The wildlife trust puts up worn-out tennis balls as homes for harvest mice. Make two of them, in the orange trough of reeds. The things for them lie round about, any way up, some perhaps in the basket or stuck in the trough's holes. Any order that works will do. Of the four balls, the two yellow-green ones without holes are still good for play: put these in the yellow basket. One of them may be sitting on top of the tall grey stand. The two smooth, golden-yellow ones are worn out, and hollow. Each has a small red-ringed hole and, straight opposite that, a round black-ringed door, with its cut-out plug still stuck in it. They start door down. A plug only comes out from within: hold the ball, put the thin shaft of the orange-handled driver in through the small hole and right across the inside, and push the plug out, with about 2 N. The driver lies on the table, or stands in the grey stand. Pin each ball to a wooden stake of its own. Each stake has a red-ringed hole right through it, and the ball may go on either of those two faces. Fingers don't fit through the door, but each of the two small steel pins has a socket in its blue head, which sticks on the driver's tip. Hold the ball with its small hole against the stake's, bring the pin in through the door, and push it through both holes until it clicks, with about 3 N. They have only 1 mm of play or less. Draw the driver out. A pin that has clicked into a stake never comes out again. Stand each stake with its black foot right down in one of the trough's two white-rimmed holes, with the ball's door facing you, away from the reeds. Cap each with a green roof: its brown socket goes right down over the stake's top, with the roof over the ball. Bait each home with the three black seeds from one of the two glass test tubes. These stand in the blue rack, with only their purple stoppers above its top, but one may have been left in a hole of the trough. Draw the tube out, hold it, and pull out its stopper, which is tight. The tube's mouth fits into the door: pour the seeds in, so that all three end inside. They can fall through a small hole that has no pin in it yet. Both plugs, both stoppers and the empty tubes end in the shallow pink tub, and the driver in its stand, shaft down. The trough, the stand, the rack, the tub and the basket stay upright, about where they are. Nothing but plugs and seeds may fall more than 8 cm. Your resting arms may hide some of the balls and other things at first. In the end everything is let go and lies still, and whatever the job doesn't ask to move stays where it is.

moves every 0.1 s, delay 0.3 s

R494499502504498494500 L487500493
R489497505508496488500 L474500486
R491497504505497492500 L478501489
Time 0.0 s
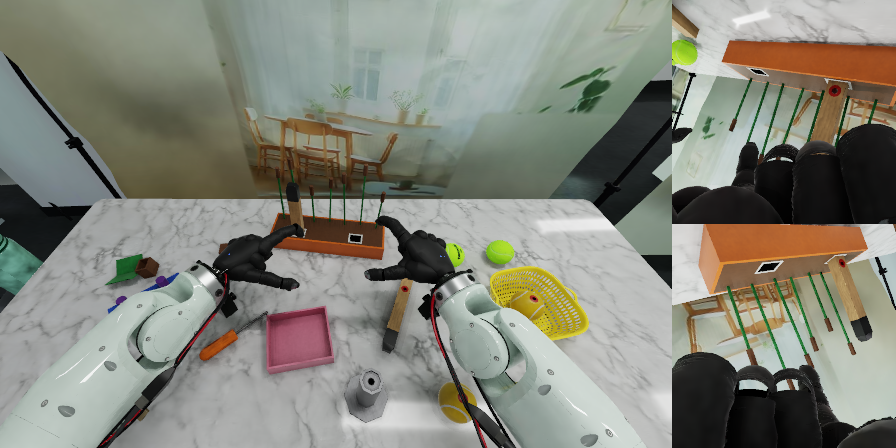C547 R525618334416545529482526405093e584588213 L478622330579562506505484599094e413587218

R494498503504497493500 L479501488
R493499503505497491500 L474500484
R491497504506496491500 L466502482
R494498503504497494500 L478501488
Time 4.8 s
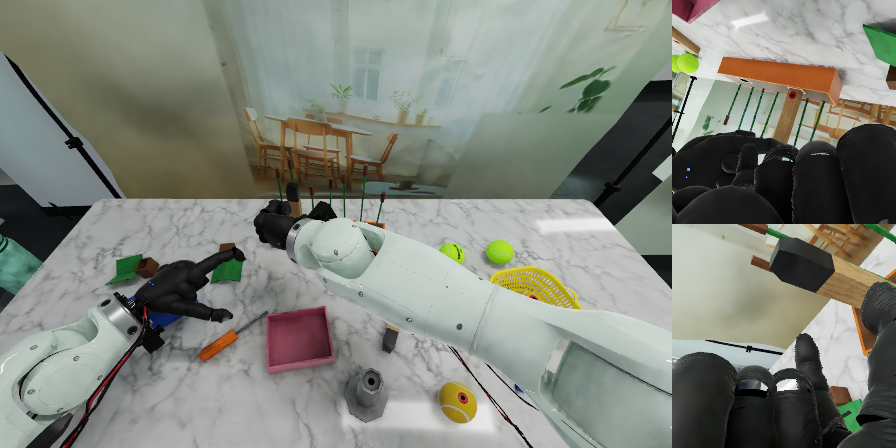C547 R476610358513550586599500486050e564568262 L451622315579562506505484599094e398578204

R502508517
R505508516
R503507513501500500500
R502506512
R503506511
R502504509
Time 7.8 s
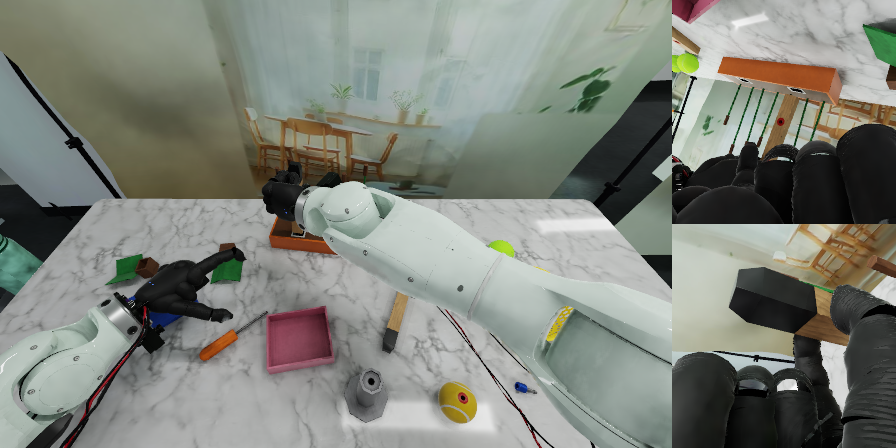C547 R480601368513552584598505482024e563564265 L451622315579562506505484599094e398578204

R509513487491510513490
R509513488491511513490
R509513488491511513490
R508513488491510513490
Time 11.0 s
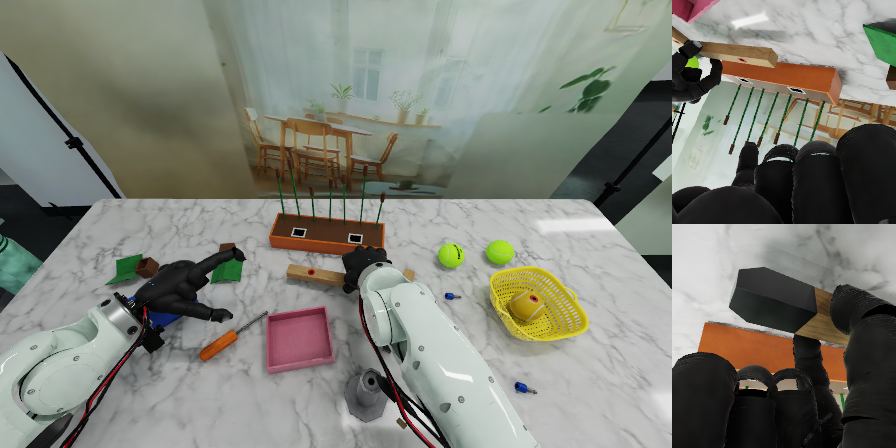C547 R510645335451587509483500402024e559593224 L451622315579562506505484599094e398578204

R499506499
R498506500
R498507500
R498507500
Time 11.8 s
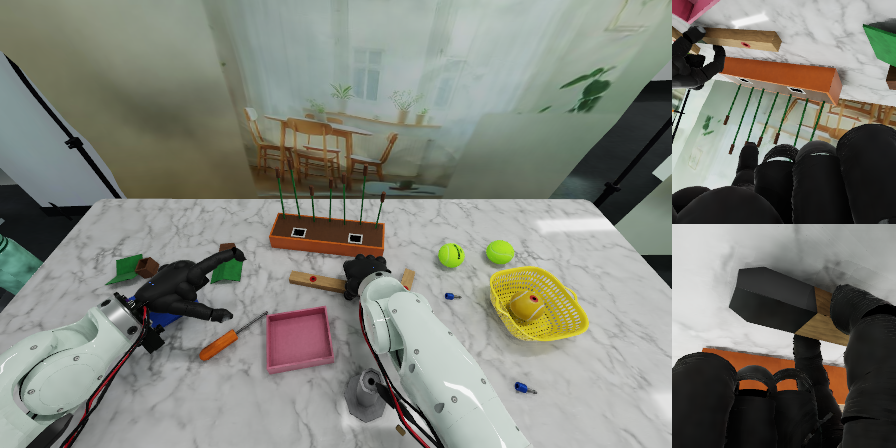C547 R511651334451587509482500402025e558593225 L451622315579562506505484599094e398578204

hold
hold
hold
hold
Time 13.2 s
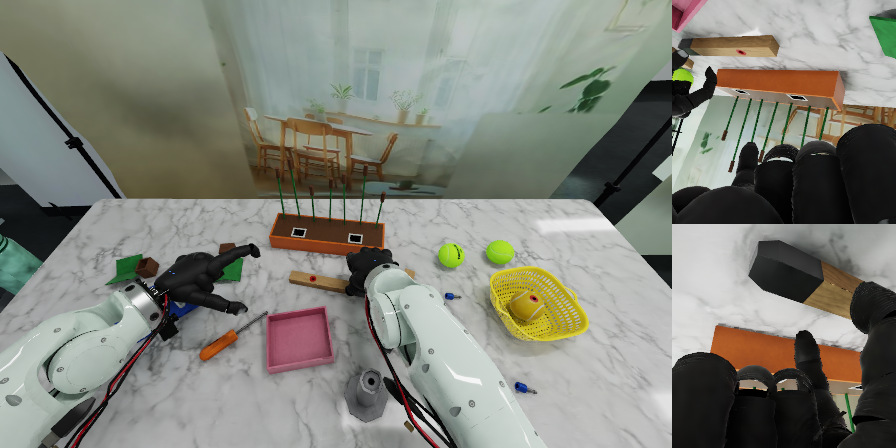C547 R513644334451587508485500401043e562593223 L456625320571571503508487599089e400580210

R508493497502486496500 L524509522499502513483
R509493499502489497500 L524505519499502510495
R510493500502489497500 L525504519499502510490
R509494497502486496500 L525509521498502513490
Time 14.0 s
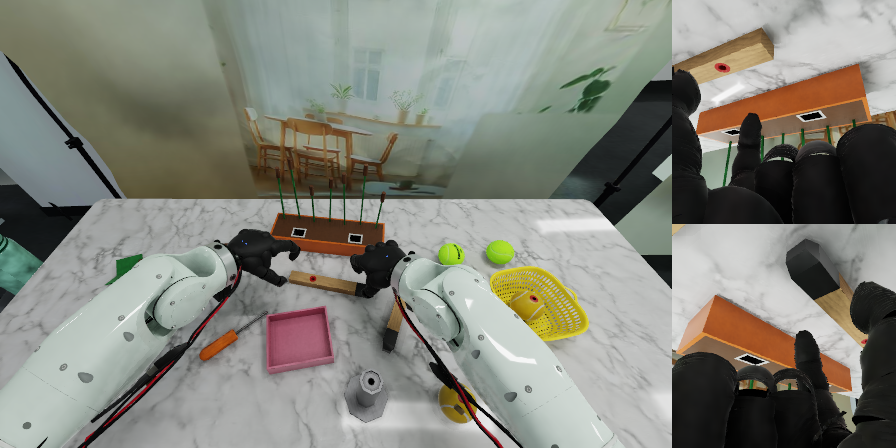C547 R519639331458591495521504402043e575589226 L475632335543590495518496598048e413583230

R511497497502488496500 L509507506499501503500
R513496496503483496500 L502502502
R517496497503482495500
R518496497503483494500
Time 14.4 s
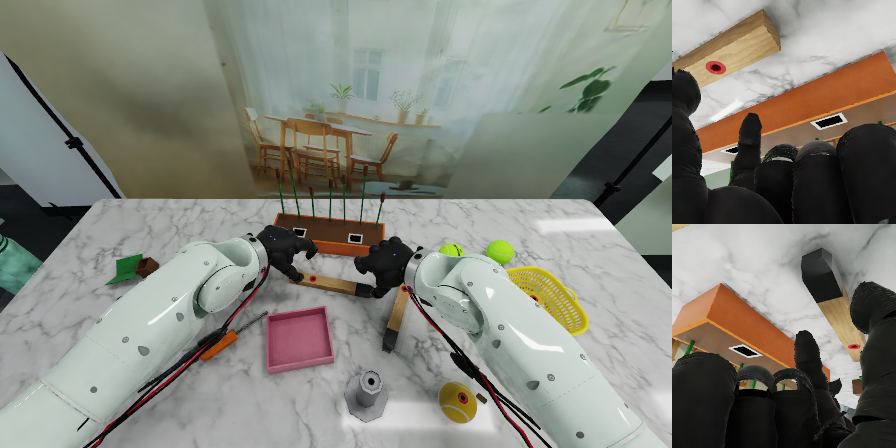C547 R522638330463593490539506408043e581586228 L482638340534594493521500598048e420583238

R516497496503482494500
R516497496503482494500
R517497497502483494500
R517498497502482494500
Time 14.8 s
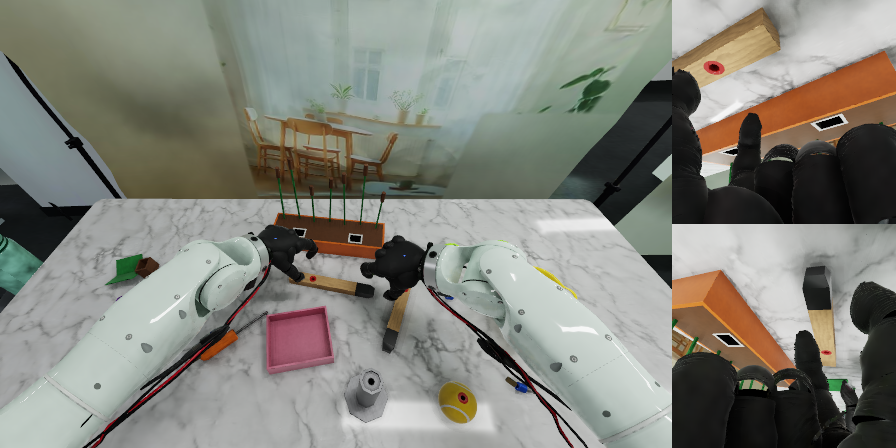C547 R527636327472595486563507422043e588581232 L482638340533594493521500598048e421583238

R517498497503482495500e517475518
R515499497503484495500e517473518
R514501498502490495500
R508503498500494497500
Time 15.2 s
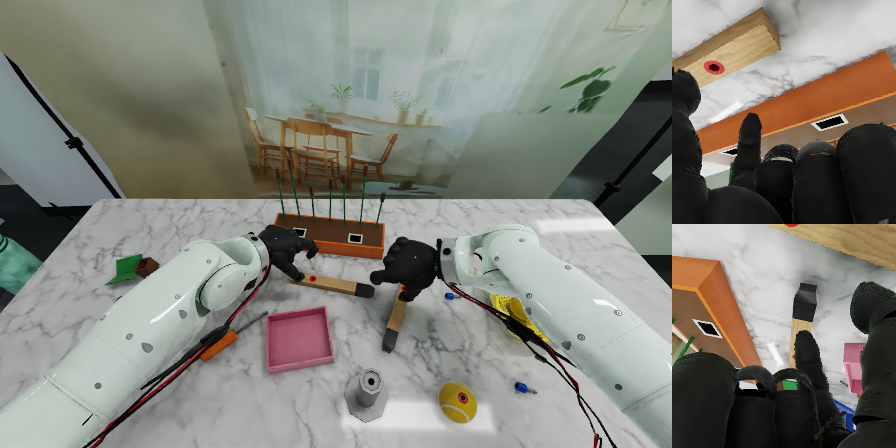C547 R533634325483597483582505442043e593575238 L482638340533594493521500598048e421583238

R507506498500495498500
R507506498501496498500e506487508
R506506498501496498500e507486508
R508507498501495497500
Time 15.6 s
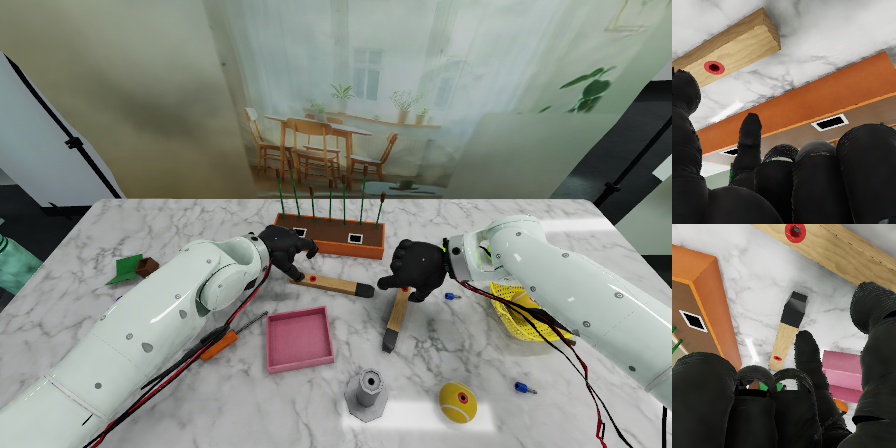C547 R537635323489598483589502455043e597568242 L482638340533594493521500598048e421583238

R507506499501496498500
R505504500
R503502501
R502500501
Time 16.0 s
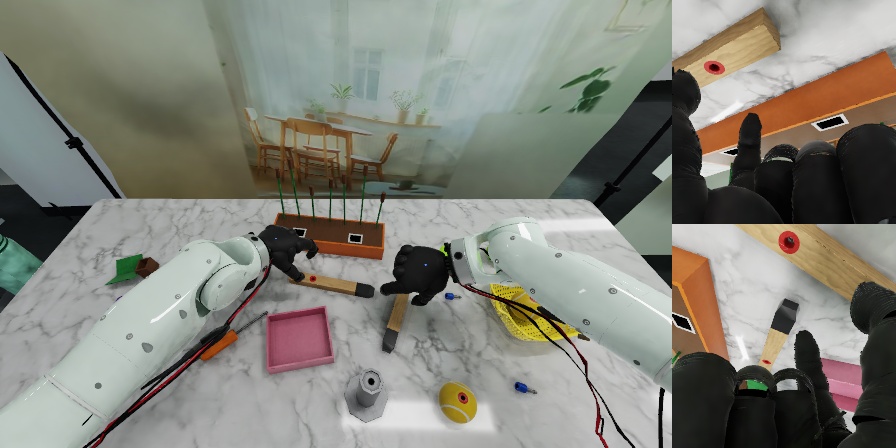C547 R538637322492598484592501461043e598565245 L482638340533594493521500598048e421583238

R502500501
R502500501
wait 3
R500511499 L502510500
R500519498 L504519500
R499518496 L503518498
R499515497 L503514499
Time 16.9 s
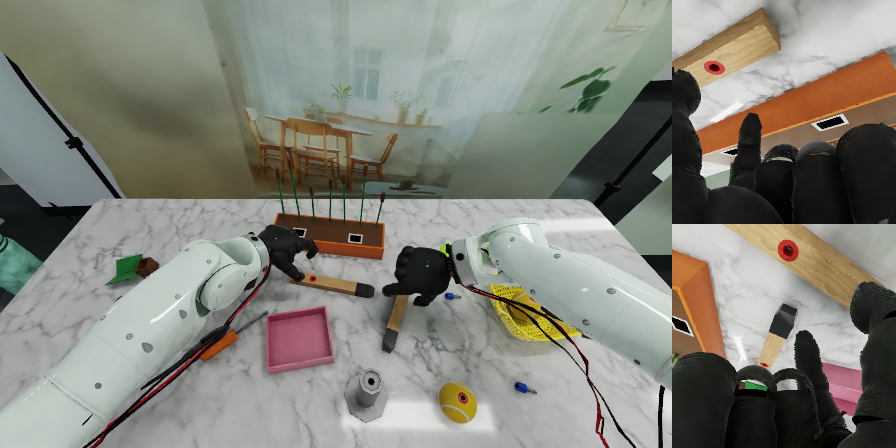C547 R539638323493599485592501461043e598564245 L482639340534594493521500598048e421583239

R498513498e496498506 L502512500
R498513497e497497506 L502511499
R500510498 L501509500500499499500
R499506499 L501506500
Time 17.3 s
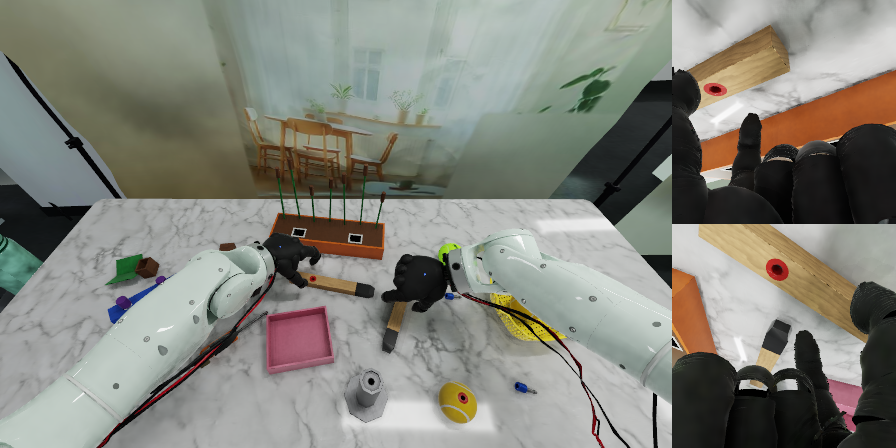C547 R539645322493599485592501461043e596566246 L483645340534594493521500598048e424584239

R499505499 L501506500
R499506499 L501506500
R499508499 L501507500
R498508498 L500507500
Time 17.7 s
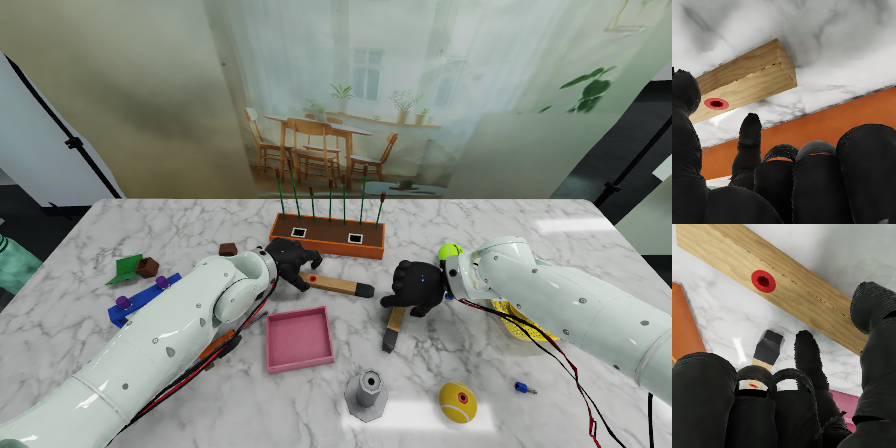C547 R539648321493599484592500461043e595565247 L484648340535594493520500598048e425584239

R498505498499500500460 L500504500501500501460
R499502499499500500460e500497503 L500501500501500501460
R499501499499500500481 L500500500500500500480
R500501499500500499481 L500500500500500500481
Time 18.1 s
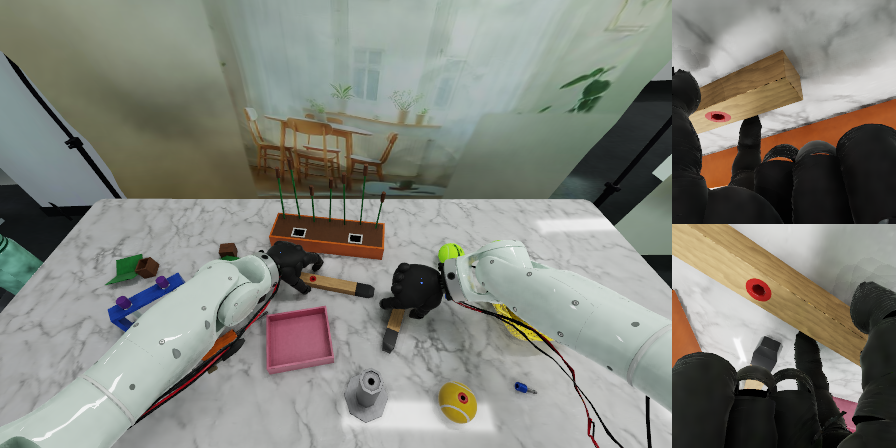C547 R539651321493599485592501461033e594566248 L484651340534594493520500598036e426584240

R500501500500500500481 L500500500500500500481
hold
hold
hold
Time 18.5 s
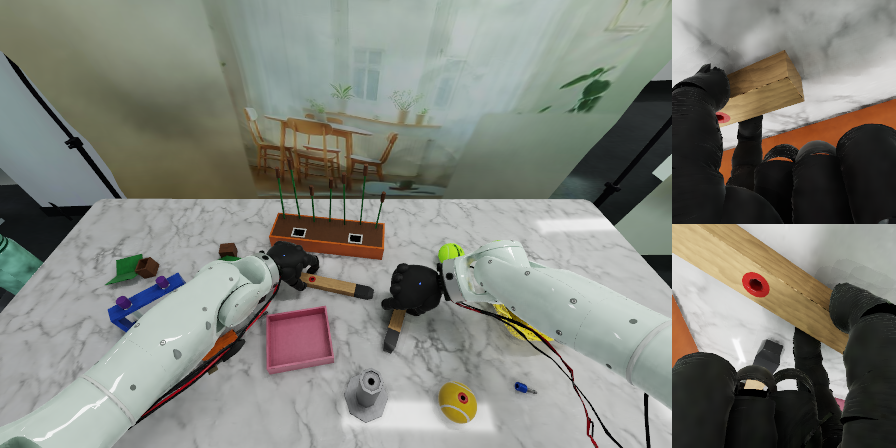C547 R539651321493598484592500461023e594565249 L484651340534594493520500598023e426584240

hold
R500487499 L500484501
R500473500 L500468501
R498464501 L499466505507504503490
R497463502 L498474506513509507490
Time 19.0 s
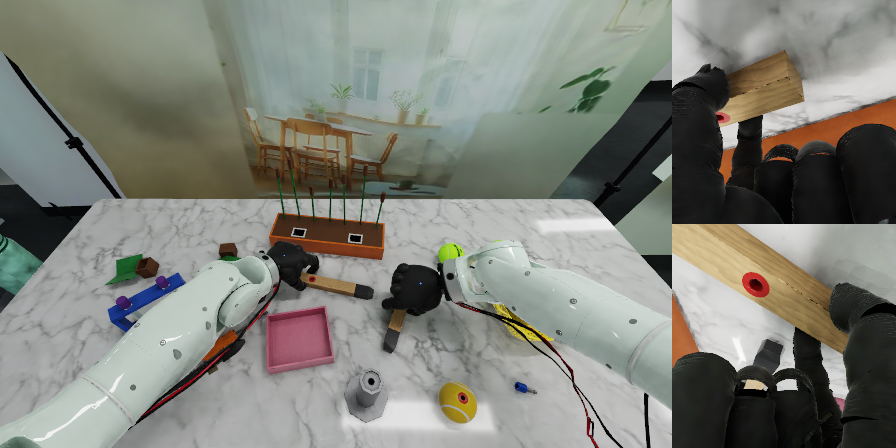C547 R539650321493598484592500461023e594565248 L484651339534594492521501598023e426584240

R498477501 L498481505513511509490
R498491502 L499481506513511509490
Re502492505 L499480508514511509490
Re503491505 L499480507514511509490
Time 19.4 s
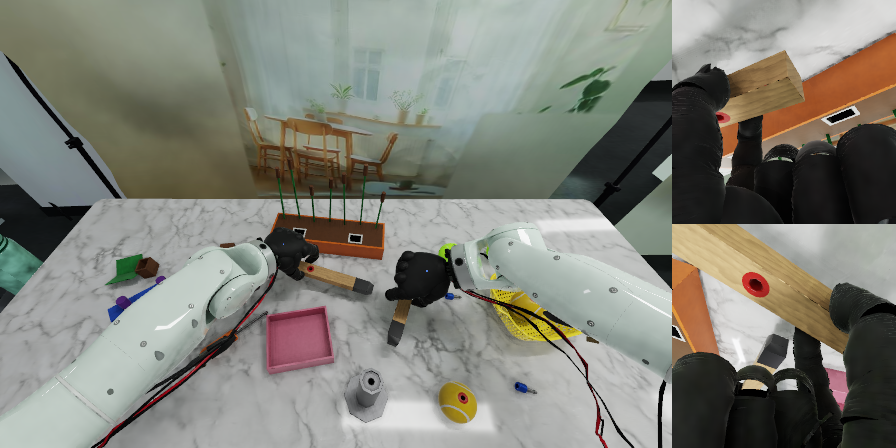C547 R539639321493598483592500461023e600561246 L484640341527596500529492595023e421583239

L498480507513511509490
L498481508513511509490
L498481509514511509490
L498482509514511509490
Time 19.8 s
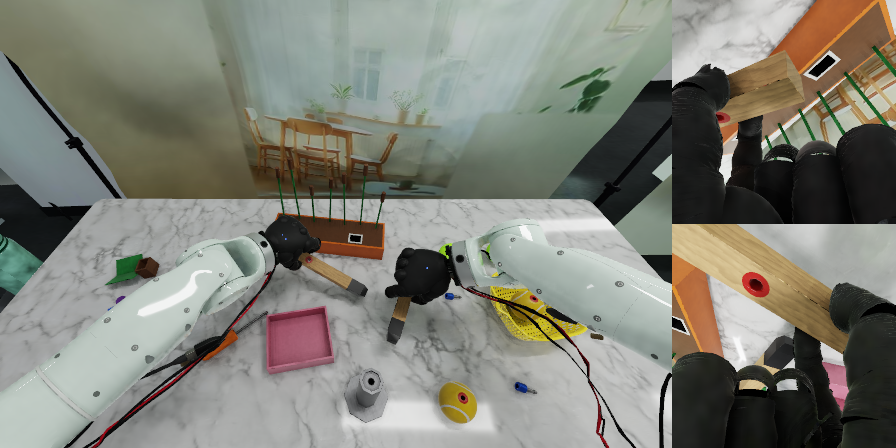C547 R539638321493598484592500461023e601559247 L483632344515598516545479587023e416580240

L498482509513511510490
Re502492504 L498482509513510510490
Re502492504 L498481510514511509490
R502500500 L498481510514511509490
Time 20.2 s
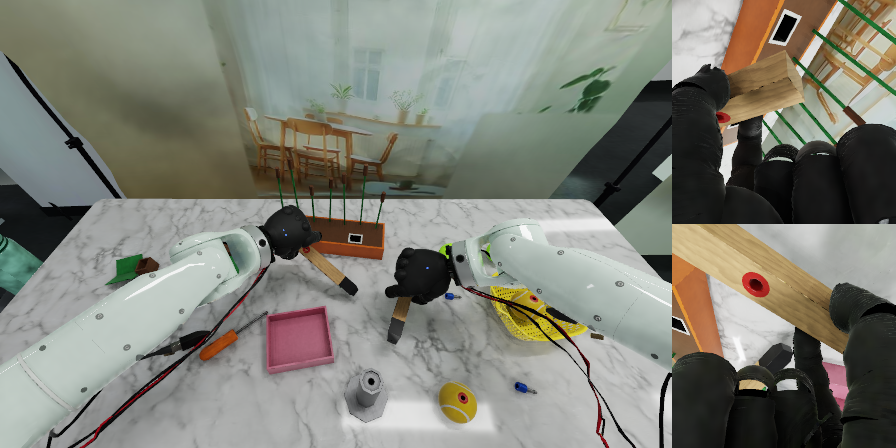C547 R539638321493598484592500462023e601559247 L483625347505594534562470573023e412576242

L496482511513510509490
L496482510513510509490
L495482511514510509490
L496483511514510509490
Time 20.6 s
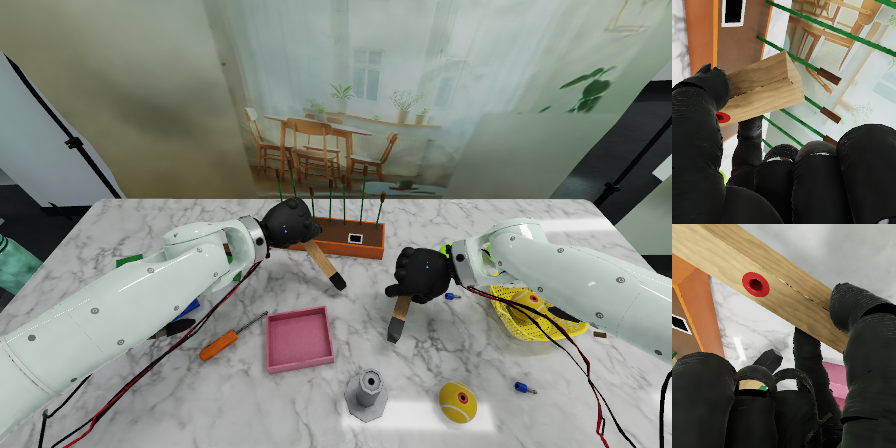C547 R539637321493598484592500462023e601557248 L482618351500586551577467555023e409572245

L495483511513510509490
Re501493504 L495483511513510509490
Re501493504 L495482512514510510490
L496483512514510510490
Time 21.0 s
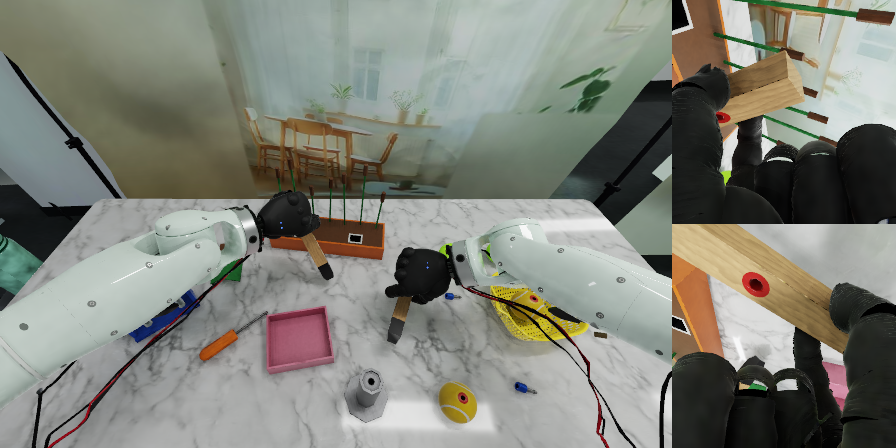C547 R539637321493598484592500461023e601557248 L482611354498574567588470536023e407568248

L496482512513510509490
L495483512513510509490
L495483513514510509490
L495484513513510509490
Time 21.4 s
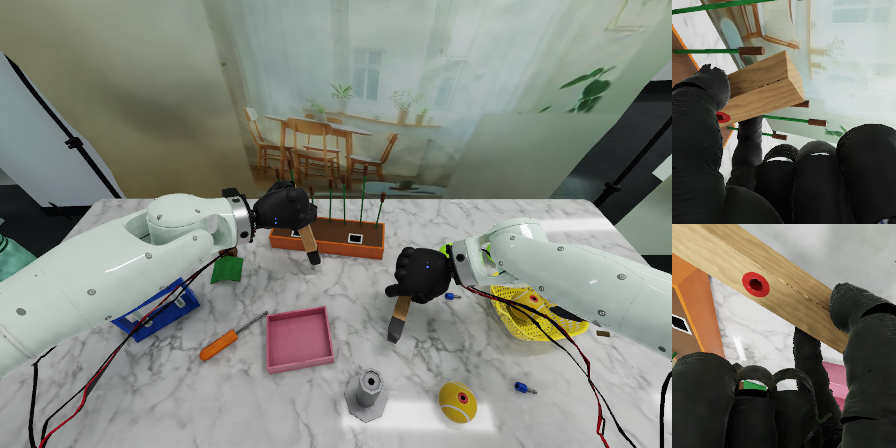C547 R539637321493598484592500462023e601556249 L481605359501559581596478515023e406563252

L497489508507505505490
L498490508507505504490
L498491508509507506490
Re501494503 L497491510508506506490
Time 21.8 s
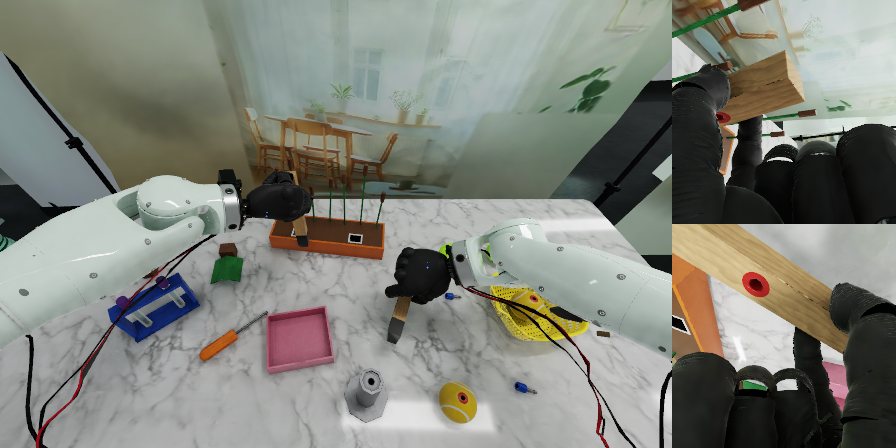C547 R539637321493598484592500462023e601555249 L479599363506544589599489499023e406559255

Re501494504 L499494506505503503490
L499499506
L499502506
L499503506
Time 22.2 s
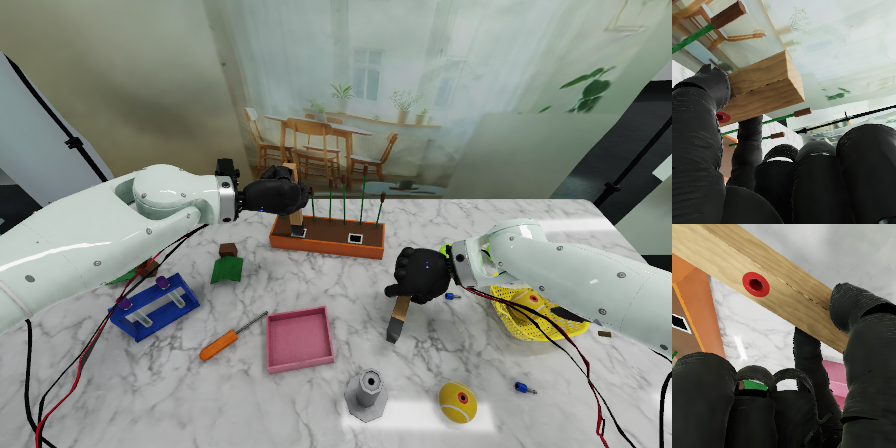C547 R539637321493598484592501461023e601554250 L479596366511535593599496490023e408557257

L500503506
L500503507
L500501505
L500500503
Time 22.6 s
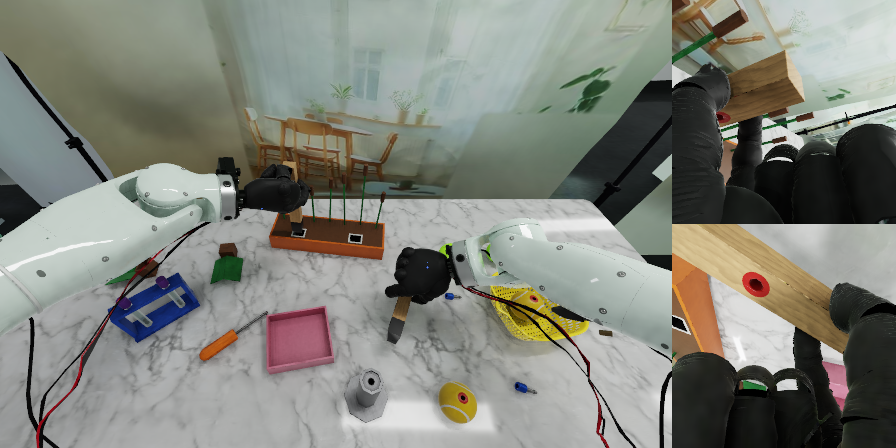C547 R539637321493598484592500462023e601554250 L478597368511534593599497490023e410557259

L500499501
hold
hold
L499502500
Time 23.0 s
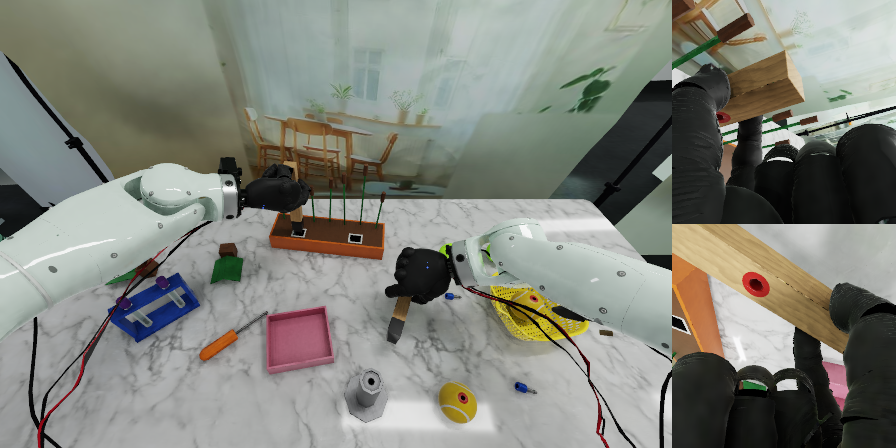C547 R539637321493598484592500462023e601554250 L478598369511535593599497490023e411557260

L499505500
L499506500
L500507499
L500508499
L500508499
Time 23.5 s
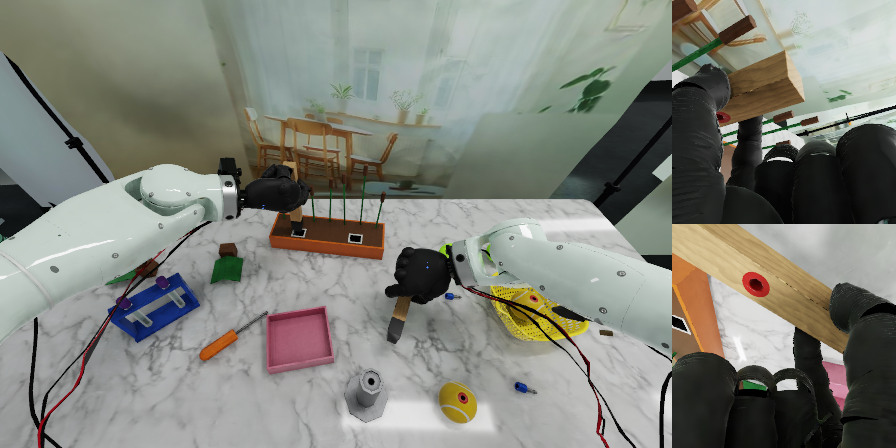C547 R539637321493598484592500461023e602554250 L478598370511534593599497490023e412557260

L500508500
L500508500
L500507500
L500507499
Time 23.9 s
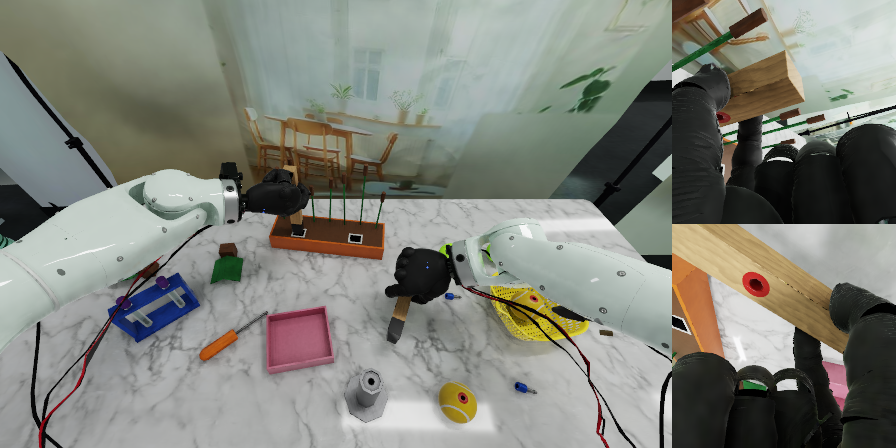C547 R539637321493598484592500461023e602554250 L478601370511534593599497489023e413558260

L500508499
L500508499
L499508500
L499508500
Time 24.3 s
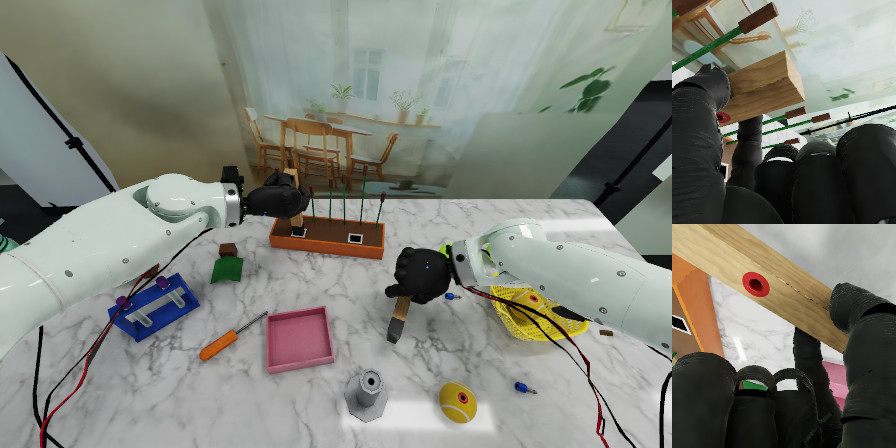C547 R539637321493598484592500461023e602554250 L478603370511534593599497489023e414559260

L499508500
L499508499
L499508499
L500508499
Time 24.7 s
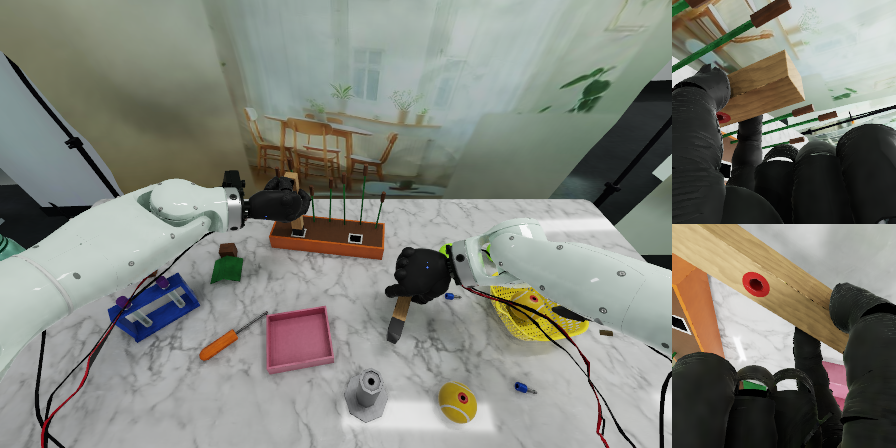C547 R539637321493598484592500461023e602554250 L478606370511534593599497489023e415559261

L500508500
L499508500
L499507500
L500507499
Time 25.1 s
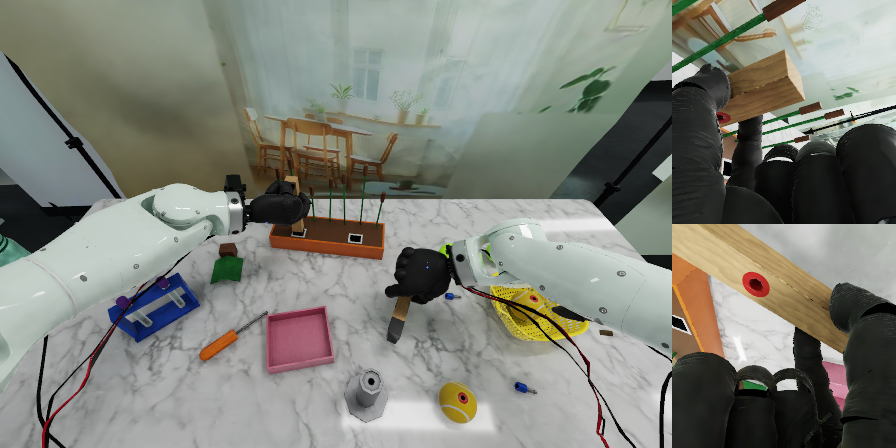C547 R539637321493598484592500461023e602554250 L478608370511534593599497489023e416560261

L500507499
L500505499
L500502499
hold
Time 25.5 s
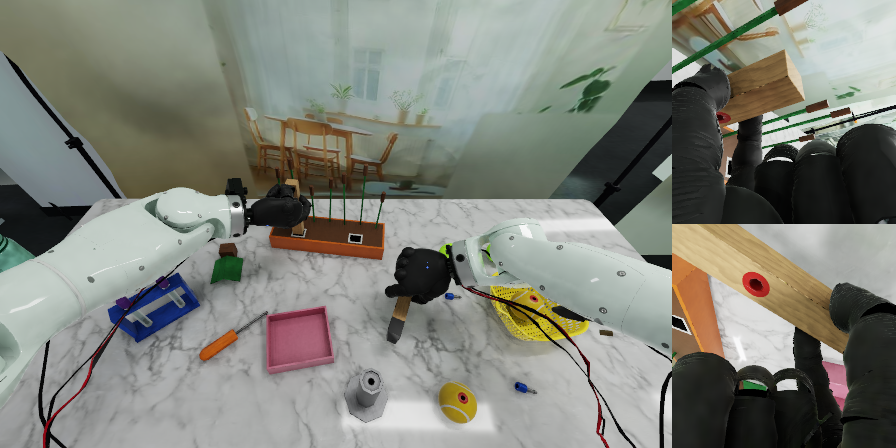C547 R539637321493598484592500461023e602554250 L478610370511534593599497489023e418561261

hold
L500501500500501500528
L500501500500501500528
L500501500500500500519
hold
